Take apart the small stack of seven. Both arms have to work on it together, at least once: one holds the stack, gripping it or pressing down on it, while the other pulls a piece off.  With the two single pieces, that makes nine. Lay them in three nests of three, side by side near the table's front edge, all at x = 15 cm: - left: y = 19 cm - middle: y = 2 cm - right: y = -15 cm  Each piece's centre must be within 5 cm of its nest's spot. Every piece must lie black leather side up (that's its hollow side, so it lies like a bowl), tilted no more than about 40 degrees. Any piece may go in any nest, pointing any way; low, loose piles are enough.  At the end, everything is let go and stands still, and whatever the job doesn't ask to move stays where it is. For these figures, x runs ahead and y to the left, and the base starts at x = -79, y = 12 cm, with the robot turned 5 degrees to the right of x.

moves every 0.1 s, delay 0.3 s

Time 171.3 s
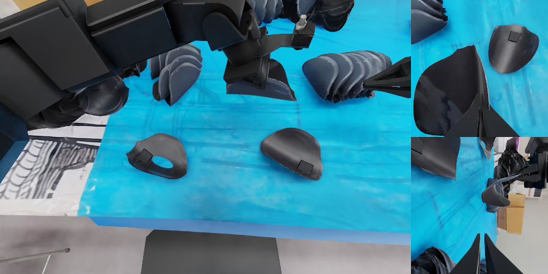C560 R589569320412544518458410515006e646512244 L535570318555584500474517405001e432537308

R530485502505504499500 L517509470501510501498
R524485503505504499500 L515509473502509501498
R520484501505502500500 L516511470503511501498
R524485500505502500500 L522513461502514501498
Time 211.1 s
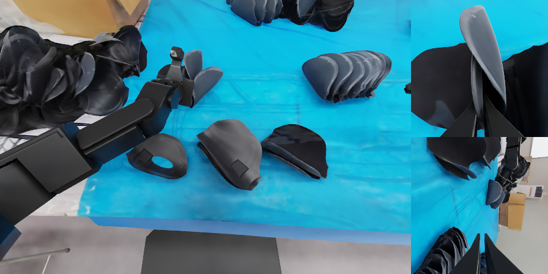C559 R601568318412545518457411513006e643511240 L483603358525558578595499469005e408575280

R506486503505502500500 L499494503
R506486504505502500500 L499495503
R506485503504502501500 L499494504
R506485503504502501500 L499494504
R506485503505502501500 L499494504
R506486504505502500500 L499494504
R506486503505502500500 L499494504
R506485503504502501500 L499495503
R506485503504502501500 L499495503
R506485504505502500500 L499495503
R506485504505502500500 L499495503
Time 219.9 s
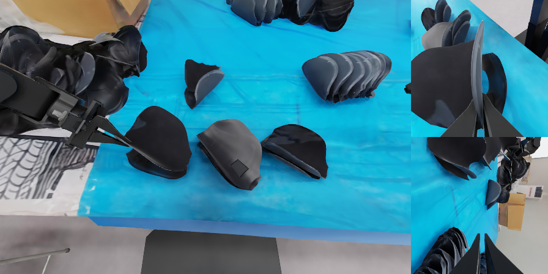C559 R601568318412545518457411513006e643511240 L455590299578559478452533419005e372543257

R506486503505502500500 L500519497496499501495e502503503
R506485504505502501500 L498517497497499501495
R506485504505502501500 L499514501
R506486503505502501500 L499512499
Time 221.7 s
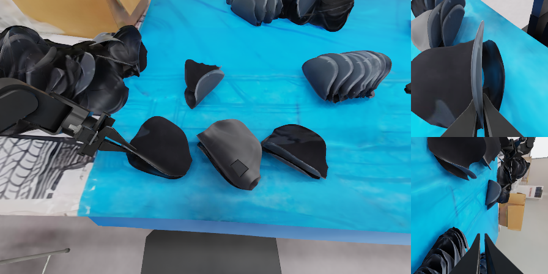C559 R601568318412545517457411513006e643511240 L455599299578559479453533418005e372545258

R506486504505502500500 L500510497497499501495
R506486504504502500500 L500509497497499500495
R506486504504502501500 L500509497497499500495
R506485504505502501500 L500509497497499500495
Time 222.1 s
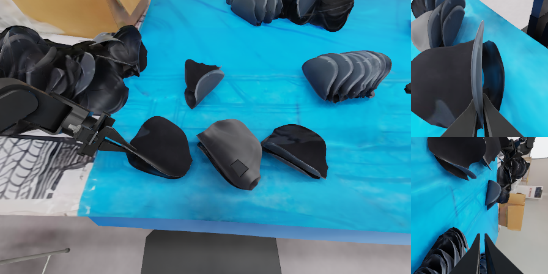C559 R601568318412545517457411513006e643511240 L455599299578559479453533418005e372545258

R506486504505502500500 L500509497497499500495
R506486504505502500500 L500508497497499500495
R506485504504502501500 L500506498497499500495
R506485504504502501500 L500506498497499500495
R506486504505502500500 L500507498
R506486504505502500500 L500507498498499500514
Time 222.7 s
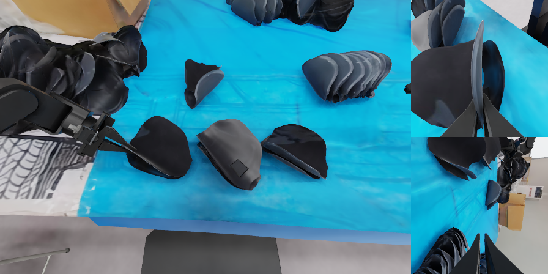C559 R601568318412545517457411513006e643511240 L455599299578559478453533418005e372545258

R506485504505502501500 L500507499498499500510
R506485504505502501500 L500507498497499500508
R506486504504502501500 L500507498
R506486504504502500500 L500507498
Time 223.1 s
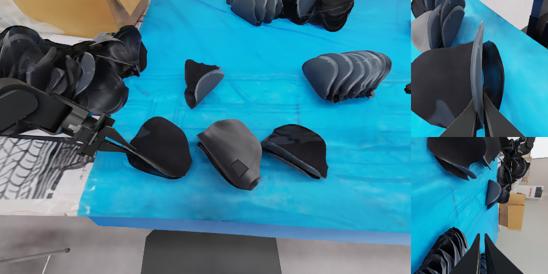C559 R601568318412545517457411513006e643511240 L455599299578559478453532418010e372545258

R506486504505502500500 L500508499
R506485504505502501500 L500508499
R506485504505502501500 L500508499
R506486504505502500500 L494505500
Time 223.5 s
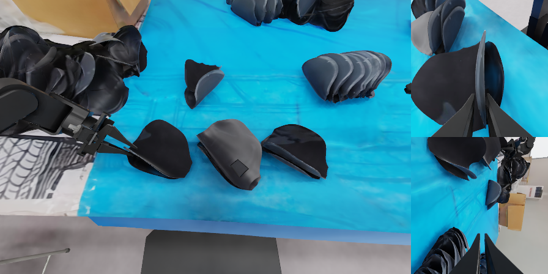C559 R601568318412545517457411513006e643511240 L455599299578559478453532418015e372545258

R506486504505502500500 L489502501
R506485504504502501500 L480492504
R506485504504502501500 L473483506
R506485504505502500500 L477478513500495503517
R506486504505502500500 L488479516499492503517
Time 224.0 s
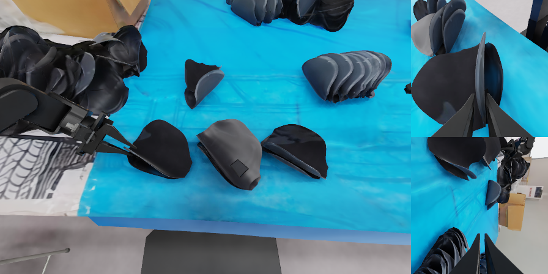C559 R601568318412545517457411513006e643511240 L453598298579556476453531418015e372543257

R506485504505502501500 L501483520497488502511
R506485504505502501500 L506486526496484503500
R506486504504502500500 L509493529495482503500
R506486504504502500500 L509497529494482503500e503494512
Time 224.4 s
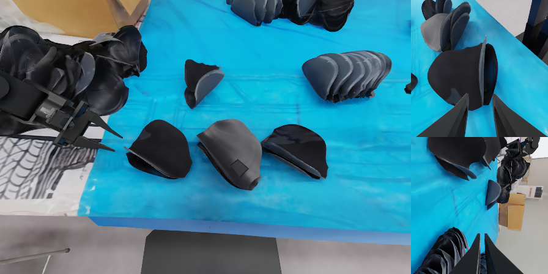C559 R601568318412545517457411513006e643511240 L448589302579558481460525412031e370539256

R506485504505502501500 L508501530494481503500e503490513
R505485504505502501500 L507504525493482504500
R506486504505502500500 L507506522492483504500
R506486503505502501500 L509503523493483504500
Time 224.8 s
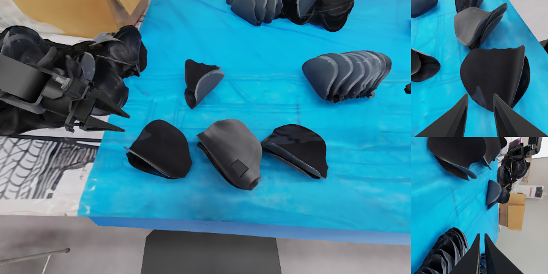C559 R601568318412545517457411513006e643511240 L454585311580559496481519404031e371539259

R506485504505502501500 L512502524494483503500
R506486503504502500500 L515501521494484502500
R506486503504502500500 L517501518493485502500
R506485504505502501500 L520499517494486502500
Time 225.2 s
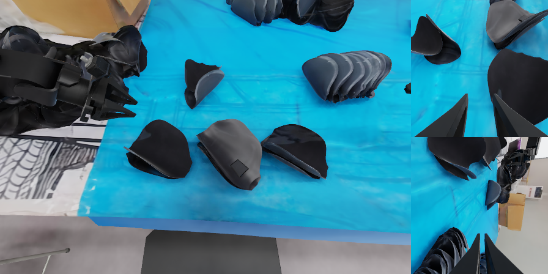C559 R601568318412545517457411513006e643511240 L457586324575564514512507401031e373538263

R506485504505502501500 L520498518494486502500
R506486504505502500500 L520497517494486501500
R506486504504502500500 L520497518494486502500
R506485503504502501500 L521497517494486502500
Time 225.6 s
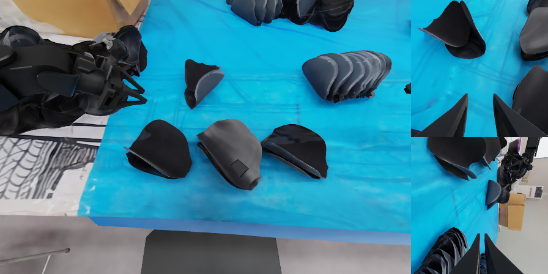C559 R601568318412545517457411513006e643511240 L460586332568569525535500406031e375539267

R506485504505502501500 L522495518495485501500
R506485504505502500500 L522496517494485501500
R506486504505502500500 L521496517494486501500
R505485504505502501500 L522494519495486501500e524515523
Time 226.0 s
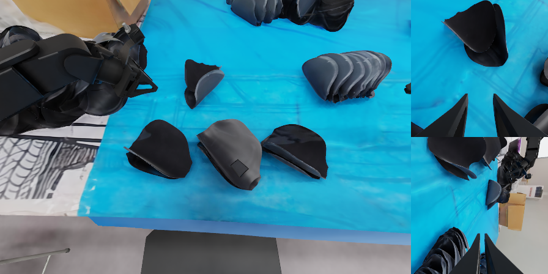C559 R601568318412545517457411513006e643511240 L465586342557574535558493419031e380543273

R506485503505502501500 L520495520495485501500e527515524
R506485503505502501500 L521494522495484501500
R506486503504502501500 L517497522494484502500
R506486503504502500500 L515496526495484502500
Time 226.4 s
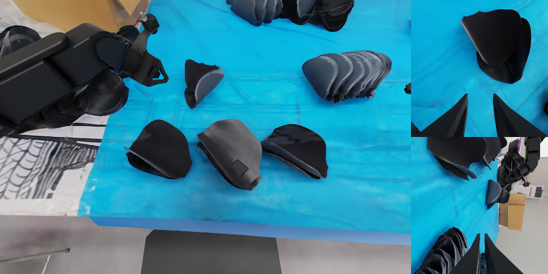C559 R601568318412545517457411513006e643511240 L470586349545580540577488437031e388547281

R506486504505502500500 L513500525494483503500
R506485504505502501500 L513503523493484503500
R506485504504502501500 L510502516496491502500
R506486503504502500500 L506506514498493502500
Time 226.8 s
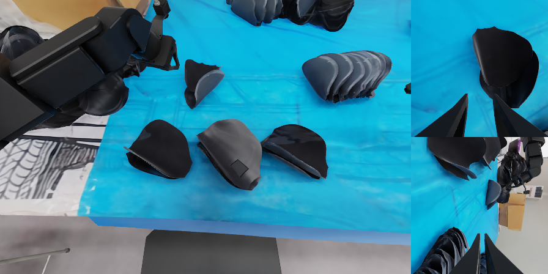C559 R601568318412545517457411513006e643511240 L476584358533584543590485459031e399550291

R506486504505502500500 L501511512497492502500
R505485504505502501500 L504511511497493502500
R506485504505502501500 L505509508498496502500
R506485503505502501500 L502508506
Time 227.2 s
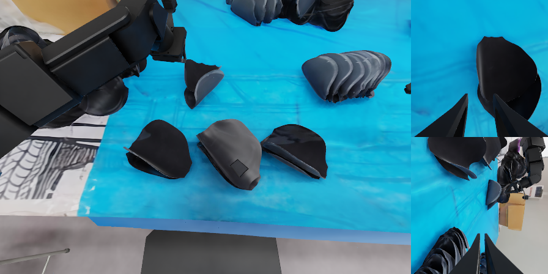C559 R601568318412545517457411514006e643511240 L480584364526586543595485473031e408550297

R506486503505502501500 L499509506
R506486503504502500500 L500510505499498501500
R506486503504502500500 L502509503
R506485504505502501500 L502509502
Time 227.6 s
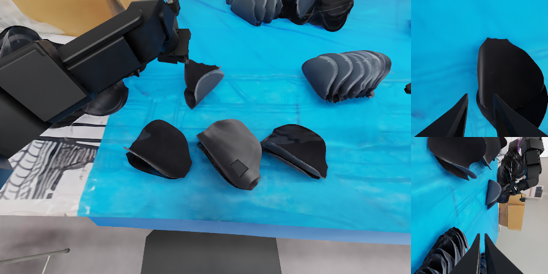C559 R601568318412545517457411513006e643511240 L481587366523588542597486478031e412551299

R506485504505502501500 L501511502
R506486503505502501500 L500510501
R506486503504502500500 L501508499
R506486503504502500500 L501507499
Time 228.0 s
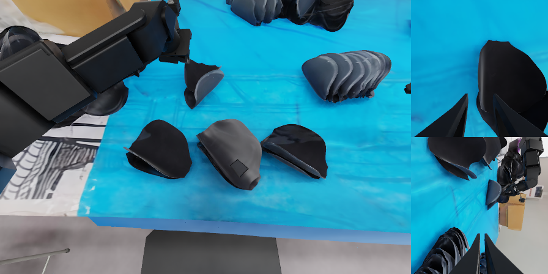C559 R601568318412545517457411513006e643511240 L482588368522588543597486479031e413551300

R506485504505502501500 L501507499
R506485504505502501500 L500507499
R506485503505502501500 L501507499
R506486503504502500500 L501507499
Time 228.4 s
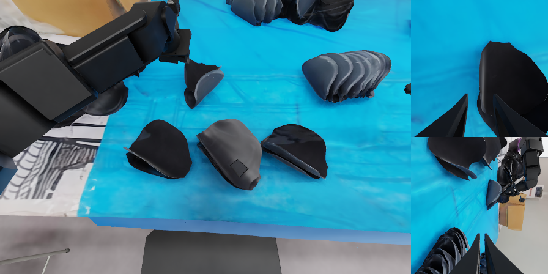C559 R601568318412545517457411514006e643511240 L481588368522588543597486479031e413551300

R506486503504502500500 L501507499
R506485504505502501500 L501506499
R506485504505502501500 L501507499
R506485504505502501500 L500505499
R506485504505502500500 L500505499
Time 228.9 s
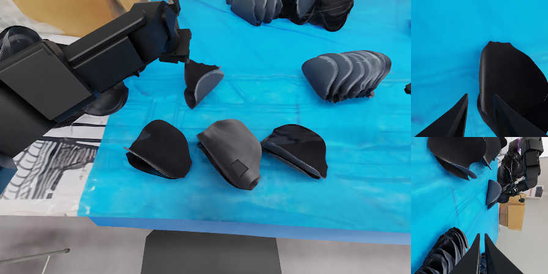C559 R601568318412545517457411514006e643511240 L482589368522588543597486479031e413551300

R506486503505502500500 L499505499
R506485503505502501500 L499505499
R506485504504502501500 L499505499
R506486503504502501500 L499505499
R506486504505502500500 L499505499
R506486504505502500500 L500505499
R506485504504502501500 L500504499
R506485503504502501500 L501504499
R506486504505502500500 L501503499
R506485504505502500500 L501503499
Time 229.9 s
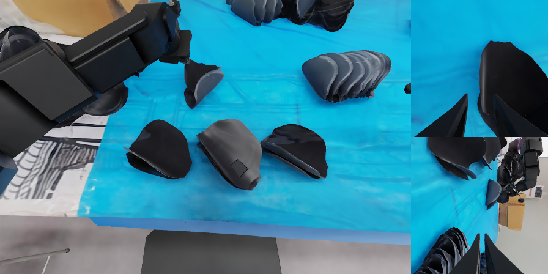C559 R601568318412545517457411513006e643511240 L482589368521588543597486480031e413551300

R506485504505502501500 L501503498
R506485504505502501500 L501503499
R506486503504502501500 L501503498
R506486503504502500500 L500503499
R506486504505502500500 L501502499
R506485504505502501500 L500502499
R506485504505502501500 L500502499
R506485504505502500500 L500502499
R506486503504502500500 L502510502500500499500
R506485503505502501500 L504519504
R506485504505502501500 L505524505
R506485504505502501500 L505522507499499499500
R506486503504502500500 L504519509
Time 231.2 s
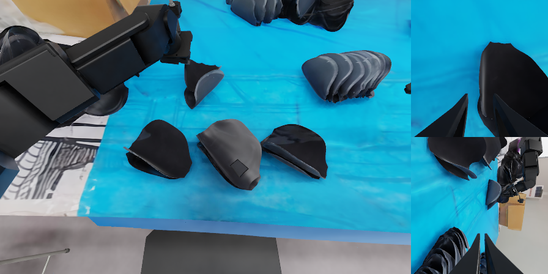C559 R601568318412545517457411513006e643511240 L482591369522587543597486479031e414552300

R506486503504502500500 L503520508
R506485504505502501500 L501513505
R506485504505502501500 L499506502
R506485504505502501500 L499500500500500499468
